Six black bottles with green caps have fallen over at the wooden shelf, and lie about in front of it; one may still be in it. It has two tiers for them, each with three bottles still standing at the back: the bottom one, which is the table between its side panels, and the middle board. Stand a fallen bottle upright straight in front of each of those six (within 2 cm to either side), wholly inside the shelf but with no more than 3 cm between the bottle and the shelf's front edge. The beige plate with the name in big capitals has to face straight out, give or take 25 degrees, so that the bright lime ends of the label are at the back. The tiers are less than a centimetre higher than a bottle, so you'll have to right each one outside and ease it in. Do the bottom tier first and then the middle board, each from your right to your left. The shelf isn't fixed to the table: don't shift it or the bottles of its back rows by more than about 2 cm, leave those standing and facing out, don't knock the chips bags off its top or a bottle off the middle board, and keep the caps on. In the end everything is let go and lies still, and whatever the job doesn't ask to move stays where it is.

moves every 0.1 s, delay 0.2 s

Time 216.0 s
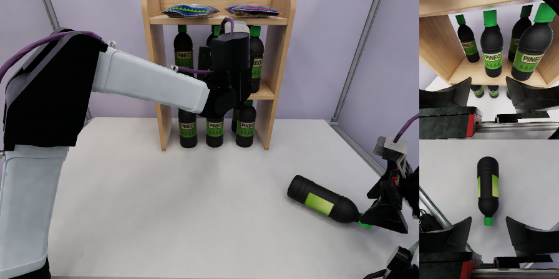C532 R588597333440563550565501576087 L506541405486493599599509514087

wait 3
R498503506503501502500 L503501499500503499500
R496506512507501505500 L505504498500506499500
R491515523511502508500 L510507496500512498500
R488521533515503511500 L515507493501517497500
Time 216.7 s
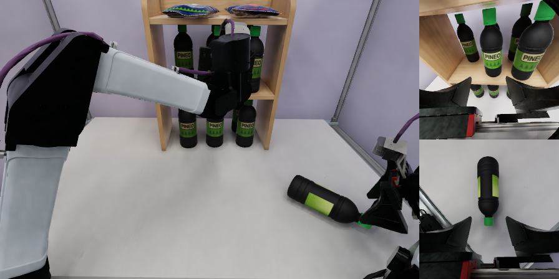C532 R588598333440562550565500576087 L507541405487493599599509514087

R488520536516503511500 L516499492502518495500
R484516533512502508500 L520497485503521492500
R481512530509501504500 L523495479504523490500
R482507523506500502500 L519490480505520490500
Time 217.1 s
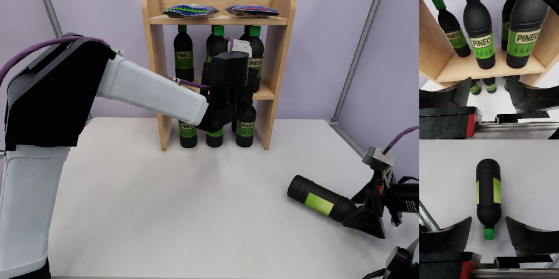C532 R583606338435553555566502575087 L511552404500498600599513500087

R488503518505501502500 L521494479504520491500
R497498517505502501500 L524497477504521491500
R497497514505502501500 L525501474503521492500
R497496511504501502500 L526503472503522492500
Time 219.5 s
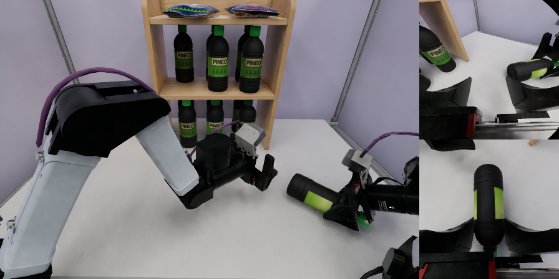C532 R576610344434550556565501576065 L540594370581504558558502418087

L504502494500505498500
L503499496500504498500
L502496497500503497500
L502494498501502497500
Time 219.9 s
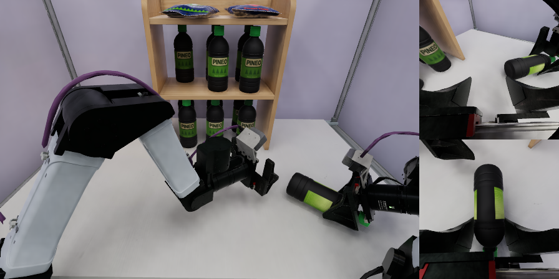C532 R576610344433549556565501576065 L541597368584506554554502416087

L501493499501501497500
L501494499501500497500
L501494500
L501495500
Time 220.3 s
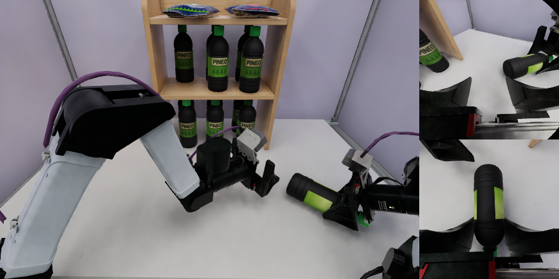C532 R576610344433549556565501576065 L542597368585505553553502415087

L500497500
hold
hold
hold
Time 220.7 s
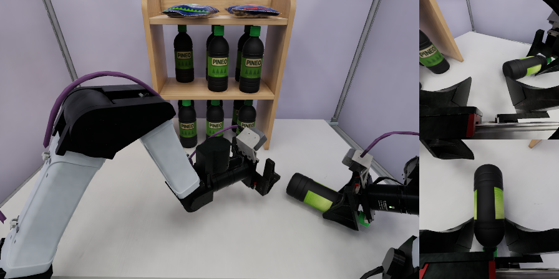C532 R576610344433549556565501576065 L542595368585503553553501415087

L499502500
hold
R498493502501500502490 L500505499499502501500
R496486504502500505490 L501508498499504501500
R495471503499503506490 L502507498499504501500
R495458501495506507490 L501505499499503501500
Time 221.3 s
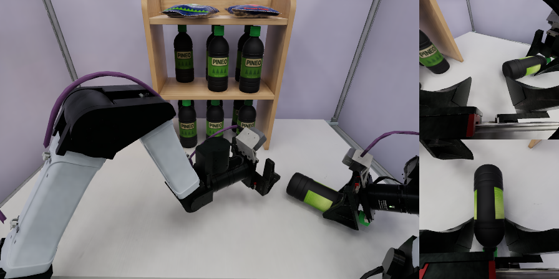C532 R576609344433549556565501576065 L542596367585503552552501415087

R495461499494506506490
R497471503489511504490 L499497503
R499486505484516504490 L499497503
R499495506478520504490 L499497504
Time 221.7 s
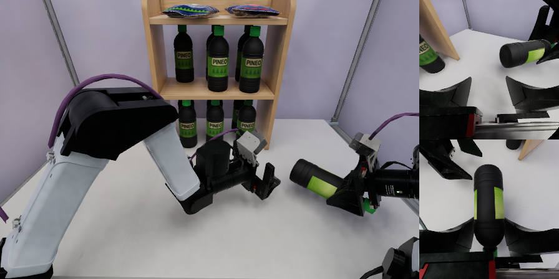C532 R577599347434547559568502574065 L543598366587504550550500413087

R506496511477523500490 L499497504
R509496516477525498490 L499497504
R511495519477526497490 L499497503
R510493521478527497490 L500497502
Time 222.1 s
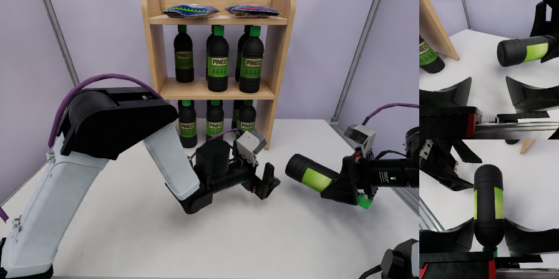C532 R572596346436552556574522564065 L542598366587504549549500413087

R510492523478527496490 L501497501
R509492524478528496490 L501497501
R508493524477528497490 L501497501
R508494523477529496490 L501496501
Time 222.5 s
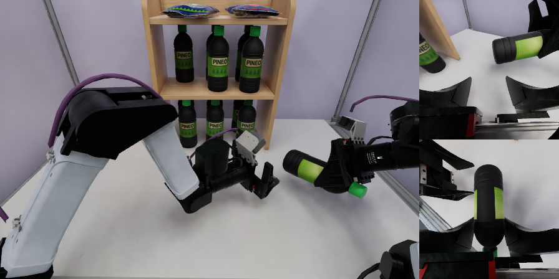C532 R570593350443563553582536545065 L542598367587505549549500413087

R508494522477529496490 L501496501
R508494522477529496490 L501495501
R508493521478529496490 L501495501
R507494520478528495490 L501495501
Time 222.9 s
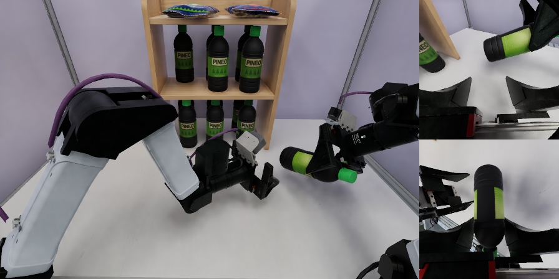C532 R567590355449573545586548520065 L542599367587505549549500413087

R506494519478528495490 L501496500
R505495518478527495490 L500497500
R505496517478527495490 L500497500
R504496515478526495490 L500497500
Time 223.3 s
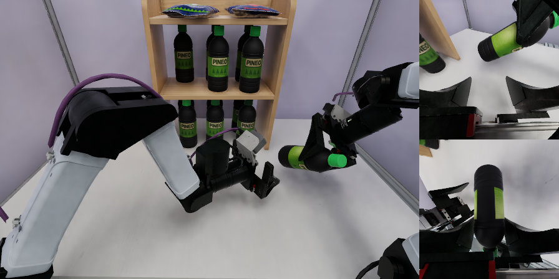C532 R564587360453581535585553492065 L542598367587505549549500413087

R503496513478526495490 L500497500
R502496512478525495490 L500497500
R502497511477524495490 L500498500
R501498510476524495490 L500497500
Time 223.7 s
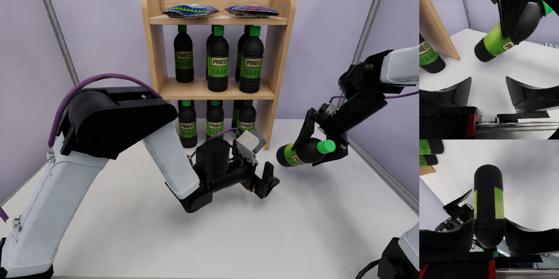C532 R561585365455586525578551465065 L542598367587505549549500413087

R500498508476523495490 L500498500
R499499505475523495490
R499498503475522496490
R498498502474522496490
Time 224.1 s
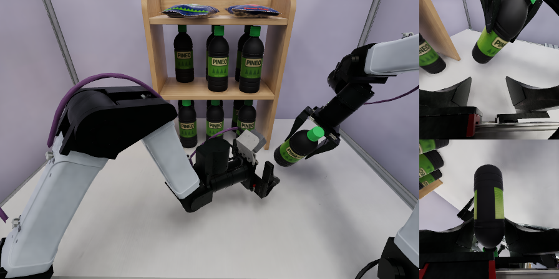C532 R558583369454588514568545441065 L542598367587505549549500413087

R497498502474522497490
R495498500474521498490
R494497498473521499490
R494497496473520500490
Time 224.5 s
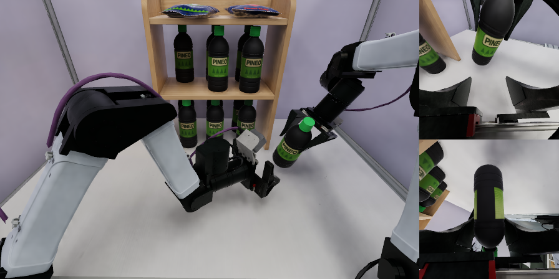C532 R556582373453588504554532422065 L542597367587504549549500413087

R495497496472520501490
R497503496476517500490
R499508497479515499490
R503515494485510497490
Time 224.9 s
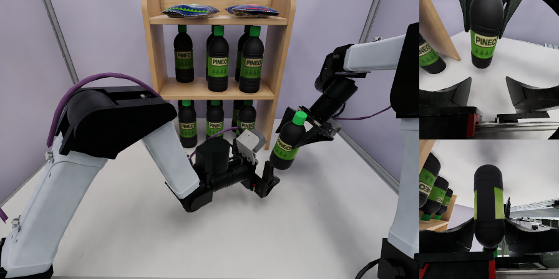C532 R553581376448585494538517409065 L542597367587504549549500413087

R505518493490506495490
R506515492493503494490
R506517490494501494490
R507519488493501493490
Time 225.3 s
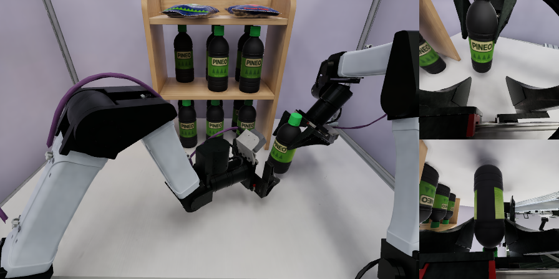C532 R552584378445583490531509405065 L542597367587504549549500413087

R508521487492500493490
R508519487492500493490
R509518487493500492490
R510518487493500491490
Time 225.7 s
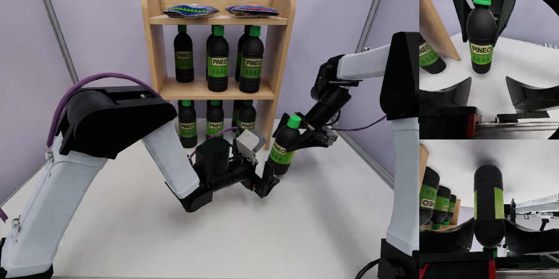C532 R552587378445583490530509405065 L542597367587504549549500413087

R511519486493500490490
R512520486493500489490
R513519486493500489490
R513518485493500489490
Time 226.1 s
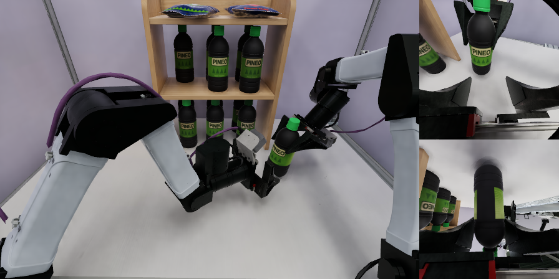C532 R552588379445583490530509405065 L542597367587504549549500413087

R513516485493500490490
R512515485493500490524
R512514485493500490524
R511513485493499490523
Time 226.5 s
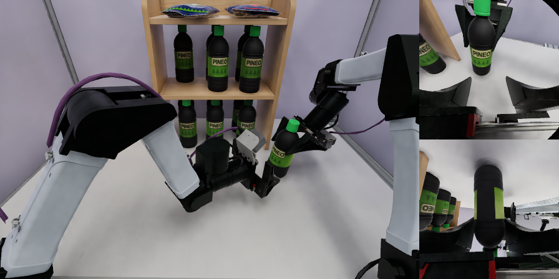C532 R552590379445583490530509405065 L542597367587504549549500413087

R512514485493499489500
R512513486493499489500
R513512488494499489500
R513510490496499490500
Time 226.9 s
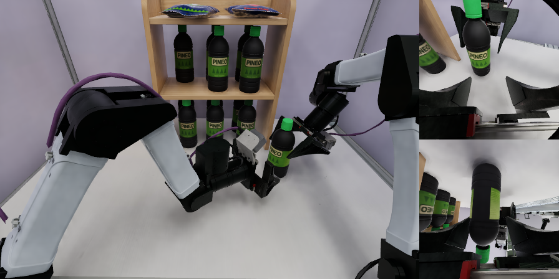C532 R552590378445583489530507405087 L542597367587504549549500413087

R512508493497499491500
R510507495498498492500
R507504498500498494500
R505502500501499496500
